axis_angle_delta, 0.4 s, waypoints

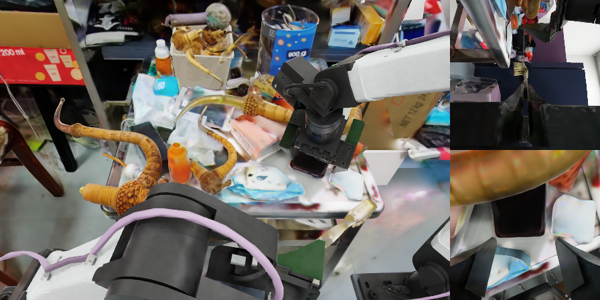R 270 -165 44, 41 -28 -87, -51 -86 3, 83. L 72 -120 49, 92 -39 -1, 1 -1 100, 4. Camera -159 51 550, 67 -4 -74, -4 -100 2

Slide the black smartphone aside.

right position: 0.8 0.4 -1.9; rotation: 0.42 -0.10 0.90 1.6; gripper: 8.4
left position: 0.0 0.0 0.0; gripper: 0.0
